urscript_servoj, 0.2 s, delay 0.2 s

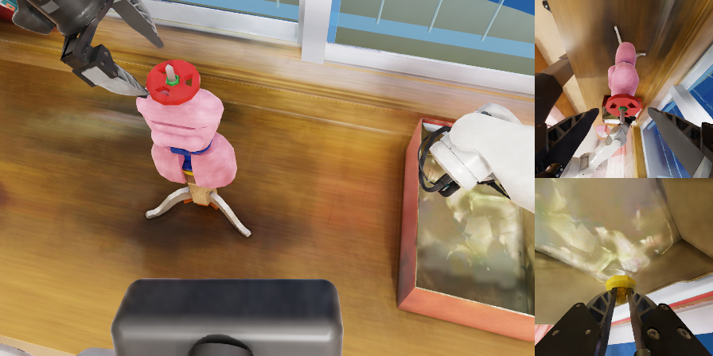R joints 1 -23 -25 -104 -36 18 68, 452 -399 100, 36 -42 -83, 83 56 7, 16. L joints -58 -56 61 -82 100 -8 76, 426 134 384, -4 -53 -85, 100 -6 0, 82. Camera 0 -25 854, 49 2 -87, 2 -100 -1
servoj([0.0219, -0.3986, -0.4289, -1.8222, -0.6273, 0.3197, 1.1858]) # right
rq_move(204) # right
servoj([-1.0107, -0.9695, 1.0697, -1.4293, 1.7443, -0.1395, 1.3202]) # left
rq_move(2) # left

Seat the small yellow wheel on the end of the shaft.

servoj([0.0504, -0.3883, -0.4183, -1.8805, -0.6782, 0.3446, 1.1848]) # right
rq_move(255) # right
servoj([-1.0308, -0.9307, 1.1078, -1.4350, 1.7390, -0.1132, 1.3219]) # left
rq_move(0) # left
